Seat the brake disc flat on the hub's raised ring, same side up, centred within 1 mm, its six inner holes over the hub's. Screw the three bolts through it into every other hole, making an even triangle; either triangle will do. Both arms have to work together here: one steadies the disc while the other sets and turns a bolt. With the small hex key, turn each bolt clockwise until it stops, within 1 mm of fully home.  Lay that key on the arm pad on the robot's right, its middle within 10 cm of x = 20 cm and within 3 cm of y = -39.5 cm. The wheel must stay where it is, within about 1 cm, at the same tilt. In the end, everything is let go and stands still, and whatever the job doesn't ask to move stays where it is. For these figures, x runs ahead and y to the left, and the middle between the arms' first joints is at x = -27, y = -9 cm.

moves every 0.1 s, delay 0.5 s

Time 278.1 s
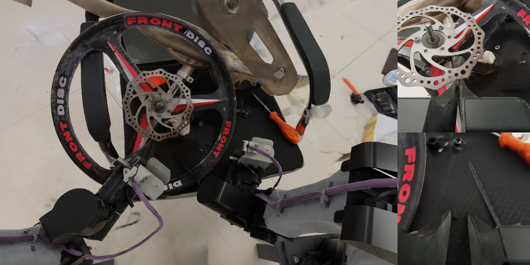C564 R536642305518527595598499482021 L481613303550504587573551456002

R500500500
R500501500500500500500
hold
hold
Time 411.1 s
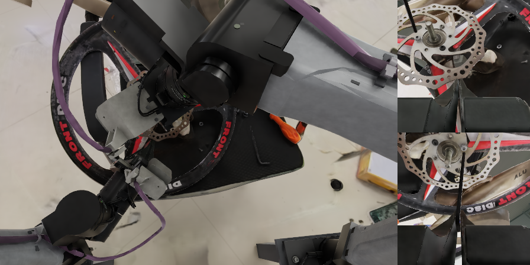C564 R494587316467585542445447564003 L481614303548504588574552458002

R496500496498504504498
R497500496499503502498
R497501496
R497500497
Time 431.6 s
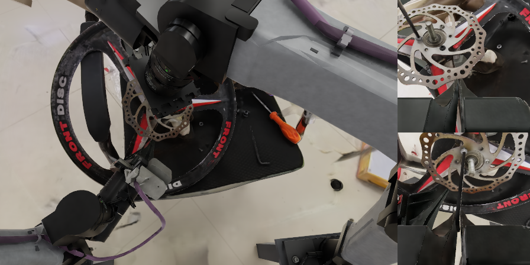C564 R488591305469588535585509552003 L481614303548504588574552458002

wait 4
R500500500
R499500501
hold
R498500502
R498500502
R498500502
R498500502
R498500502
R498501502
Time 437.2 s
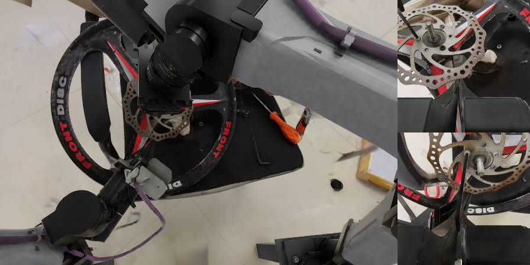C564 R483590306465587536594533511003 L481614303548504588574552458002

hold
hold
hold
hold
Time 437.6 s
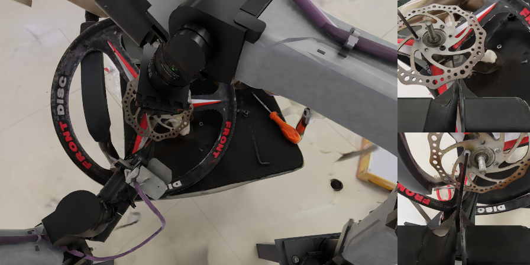C564 R482590306465586536593537503003 L481614303548504588574552458002

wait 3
R498499501498507503498
R497498501496513507498
R496498502494519509498
R496498502493522511498
R498498501492523511498
R500498501492524511498
R501498501492525510498
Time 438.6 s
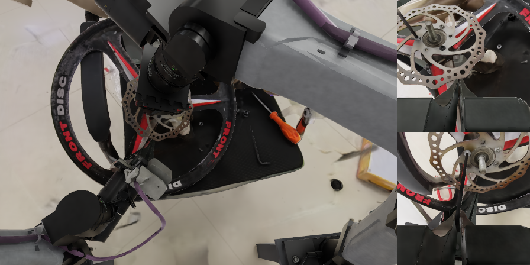C564 R482590306465586536593538500003 L481614303548504588574552458002

R501497501492525510498
R501497501492525510498
R502497501492525511498
R502497501492525511498
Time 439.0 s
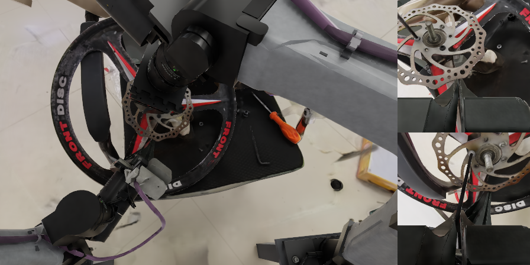C564 R479589307462585538586547480003 L481614303548504588574552458002

R502497500492524511498
R503498500492524511498
R503497500492524510498
R503497500491524510498
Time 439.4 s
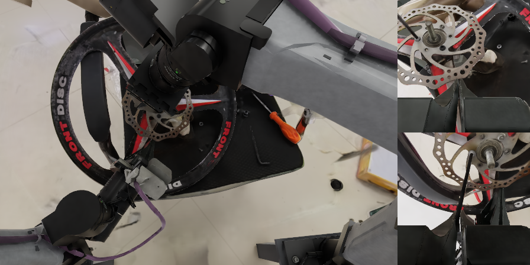C564 R478588308462584540574553458003 L481614303548504588574552458002

R503497500492524510498
R504498498494518508498
R505500497496512505498
R505500496498507502498
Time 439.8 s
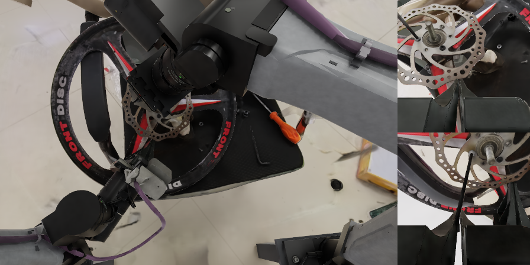C564 R477587310462582542556557440003 L481614303548504588574552458002

R505501495499505500498
R500500500500500500498
hold
hold
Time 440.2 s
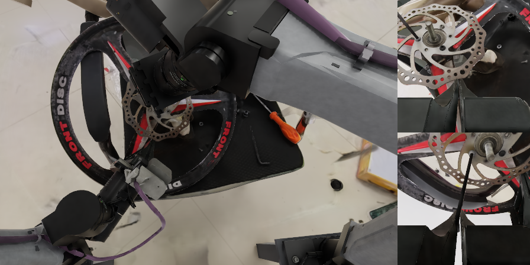C564 R477586312463582544540556428003 L481614303548504588574552458002

R499500497
R499500497
R499500498
hold
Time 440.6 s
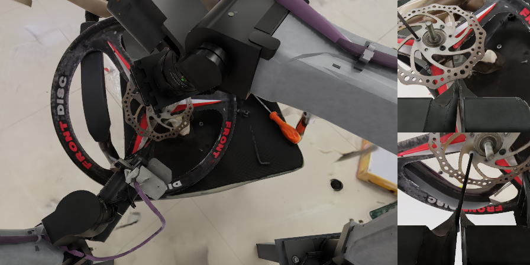C564 R477586312463582544538556426003 L481614303548504588574552458002

hold
R500501498
R501501497
R502503496
R503504495
R504505493
R505506492
R505506491
R505507491
R505506491
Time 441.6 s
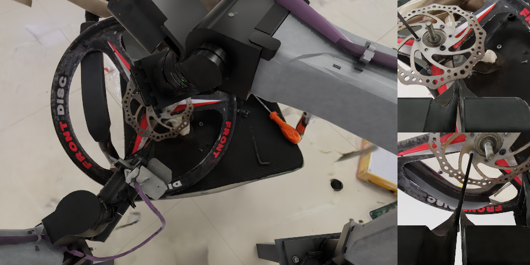C564 R477586312463582544538557427003 L481614303548504588574552458002

R505506492
R505506492
R504506492
R504506492
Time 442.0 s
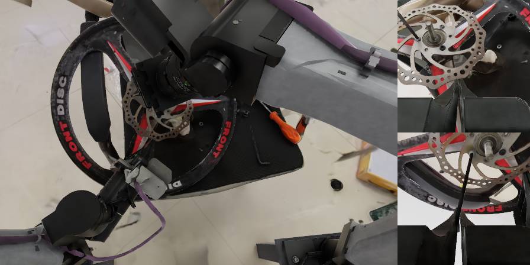C564 R477586311462581545537558428003 L481614303548504588574552458002

R504505494
R503504496
R502502498
R502502499
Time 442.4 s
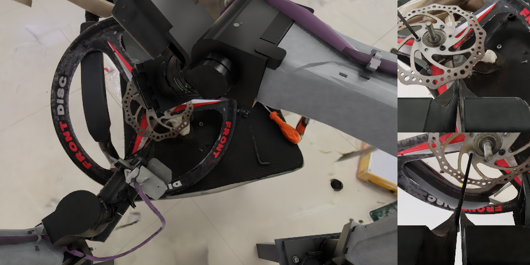C564 R478587311462581545538558428003 L481614303548504588574552458002

hold
hold
hold
hold
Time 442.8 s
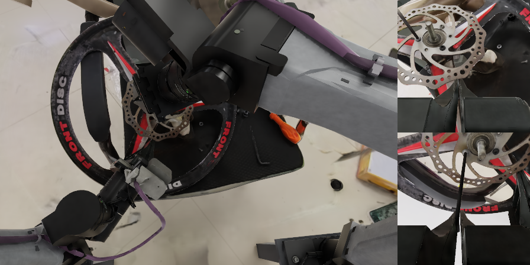C564 R478587309462581544538557427003 L481614303548504588574552458002

R500500499501497498498
R499500498503493496498
R499500498504492496498
R499498499504493497498
R499494499504494498498
R500490499505494499498
R500489500504495500498
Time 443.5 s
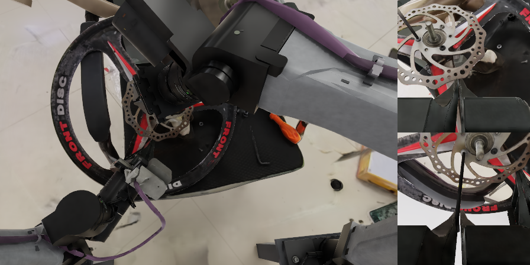C564 R478588309463582544540557428003 L481614303548504588574552458002

R500490500504496500498
R499489500503497501498
R499489500503497501498
R499489501503498502498
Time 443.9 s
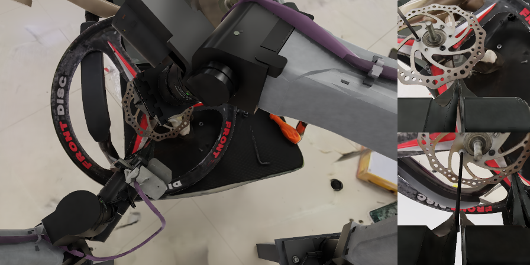C564 R479588308463582544545557431003 L481614303548504588574552458002

R499489501503498502498
R500490500502498501498
R499491501
R498491502502500502498
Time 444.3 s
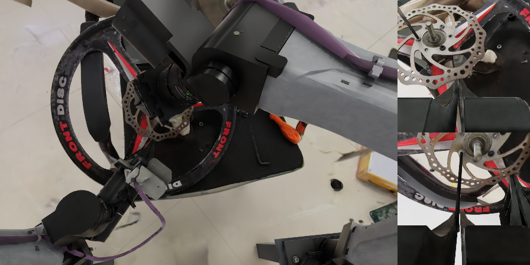C564 R479588308463582544546557432003 L481614303548504588574552458002

R497491502502500503498
R497491502502500503498
R497493502
R498495502
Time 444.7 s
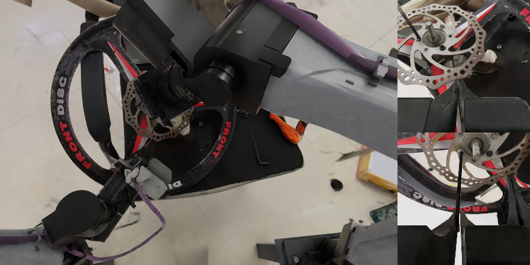C564 R479588307464583543549556433003 L481614303548504588574552458002

R498497502
R498498502
R498498502
R499498501
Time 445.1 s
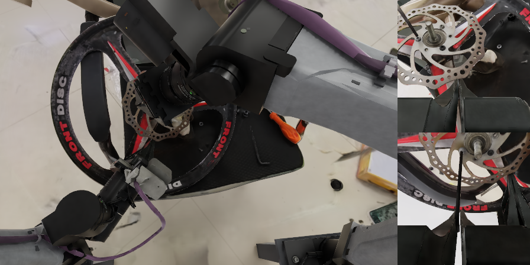C564 R479587307462581544548558434003 L481614303548504588574552458002

hold
hold
hold
hold
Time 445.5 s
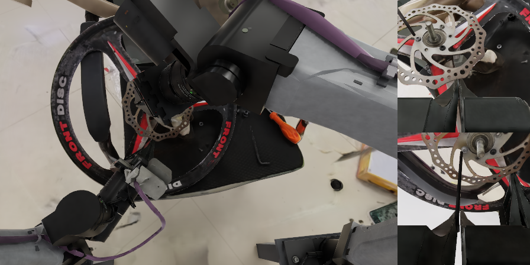C564 R479587308462581544548558434003 L481614303548504588574552458002

hold
R502502501502494496498
R503503501504488492498
R504505499506482489498
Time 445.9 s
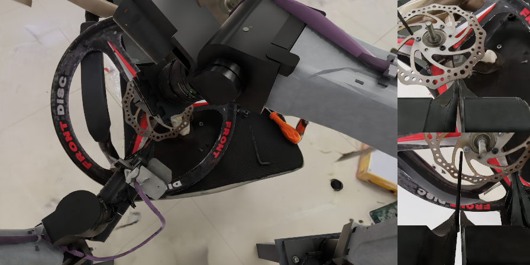C564 R479586308461581545547559434003 L481614303548504588574552458002

R505510497506479486498
R507516498505478484498
R506518500505477484498
R507521501505477484498
R508521502505477483498
R509520502505477484498
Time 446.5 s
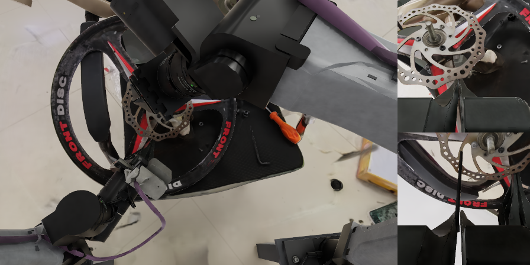C564 R479583306459580544559560446003 L481614303548504588574552458002

R508519503505477484498
R510519503505476484498
R509520504505476485498
R510520504505476485498
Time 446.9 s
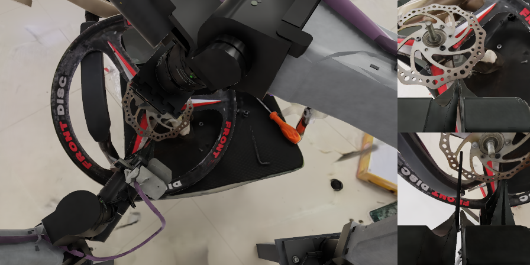C564 R481584305460582541577555467003 L481614303548504588574552458002

R510520504505476485498
R510519504504476485498
R510519505504476486498
R507517505502483489498
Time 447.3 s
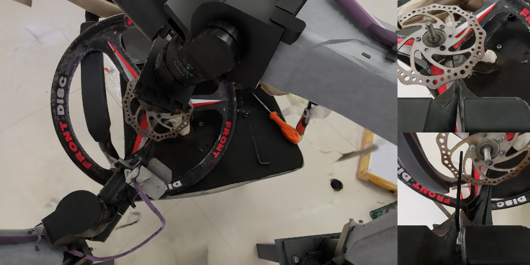C564 R482585305460583538588546491003 L481614303548504588574552458002

R505517504500490492498
R504515504498495495498
R503515504497498496498
R503515503497500496498
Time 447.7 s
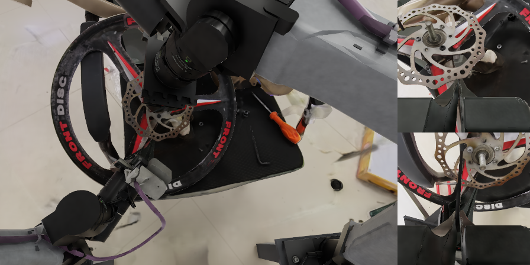C564 R485586305461585535592536515003 L481614303548504588574552458002

R502515503497500496498
R502513502497501497498
R502509502
R502504501
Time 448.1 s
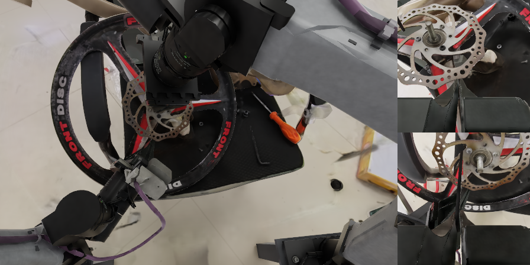C564 R485586305461586534591532525003 L481614303548504588574552458002

R501502499
R501502499
R501502499
R501502499
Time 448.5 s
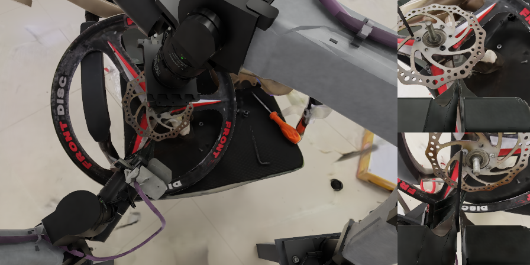C564 R486590306463587532592530524003 L481614303548504588574552458002

R501502499
R501502499
R501502499
R501502499
R501502499
R501502499
R501502499
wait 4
R499500498
R498501497500499499498
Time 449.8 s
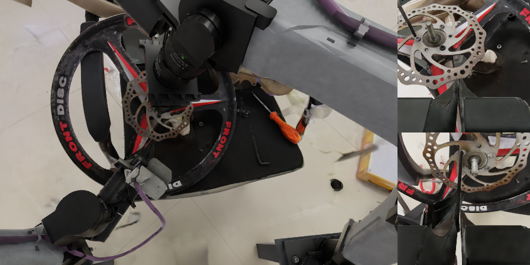C564 R486590306464588532593530524003 L481614303548504588574552458002

R498501497
R498500498
R497500498
R497500498
R497500498
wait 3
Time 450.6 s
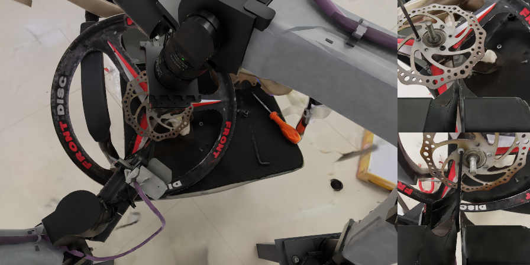C564 R486591306465588531593529524003 L481614303548504588574552458002

hold
R500500500
hold
hold
hold
R500500500
R499500500
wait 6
R500500501499502501498
R500501503498503501498
R499502503497505502498
R498503503496507503498
R496504502496508504498
R496505501496508504498
R497505501496506503498
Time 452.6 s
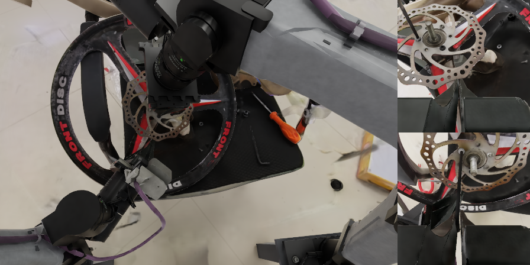C564 R486591306465588532593529523003 L481614303548504588574552458002

R499506501497504501498
R500506501497502500498
R500506500
R500500500500500500498
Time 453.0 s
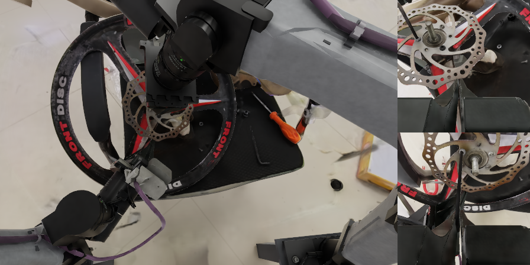C564 R485590306464587532593532517003 L481614303548504588574552458002

hold
hold
hold
hold
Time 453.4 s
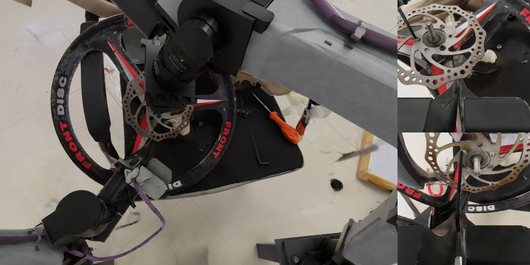C564 R485590306463587533593533515003 L481614303548504588574552458002

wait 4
R501501500500499499498
R502501499
R502501499501498499498
R503501499501497499498
R503502499501497498498
R503502499501497498498
R503501499
R503501499
R502501499
R502501499
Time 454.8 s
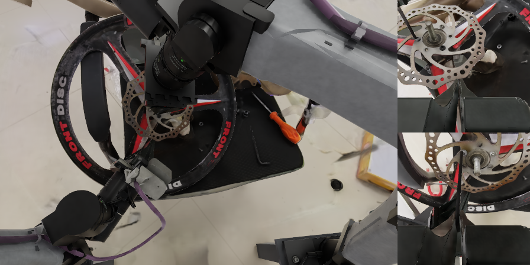C564 R485590306463587533593533516003 L481614303548504588574552458002

R502501499
R502501499
R502501499
R502499499
